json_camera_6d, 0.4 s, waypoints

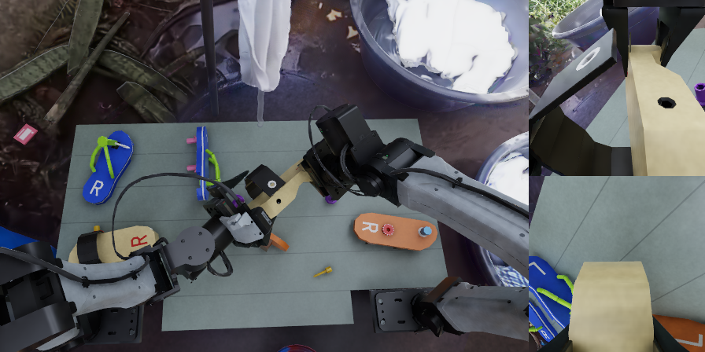R 90 -11 691, -39 2 92, 58 79 22, 34. L -13 37 649, 65 -61 46, 58 78 22, 95. Camera 883, 2 -31 -95
{"right": {"position": [0.090, -0.011, 0.691], "rotation": [0.720, -0.617, 0.318, 0.575, 0.787, 0.223], "gripper": 0.034}, "left": {"position": [-0.013, 0.037, 0.649], "rotation": [0.490, -0.123, -0.863, 0.580, 0.785, 0.218], "gripper": 0.095}}

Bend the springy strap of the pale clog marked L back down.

{"right": {"position": [0.090, -0.011, 0.691], "rotation": [0.720, -0.617, 0.319, 0.576, 0.787, 0.223], "gripper": 0.000}, "left": {"position": [-0.009, 0.032, 0.656], "rotation": [0.492, -0.128, -0.861, 0.588, 0.778, 0.221], "gripper": 0.096}}
